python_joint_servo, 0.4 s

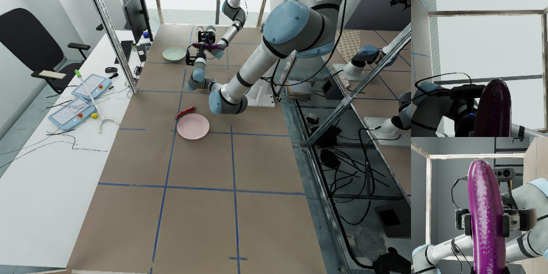R joints 36 -67 82 39 112 117, 379 -119 329, 1 100 8, 1 8 -100, 32. L joints -32 -146 -55 -216 -110 -113, 439 -119 333, -1 -100 9, -5 9 100, 35. Camera 378 1105 1001, 1 -56 -83, -100 -3 1
right.servo_j([0.632, -1.167, 1.438, 0.684, 1.947, 2.042])
right.gripper.move(0.032)
left.servo_j([-0.567, -2.546, -0.951, -3.769, -1.915, -1.967])
left.gripper.move(0.035)

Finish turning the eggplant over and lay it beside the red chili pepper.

right.servo_j([0.632, -1.166, 1.440, 0.681, 1.947, 2.043])
right.gripper.move(0.000)
left.servo_j([-0.567, -2.545, -0.952, -3.767, -1.917, -1.967])
left.gripper.move(0.008)
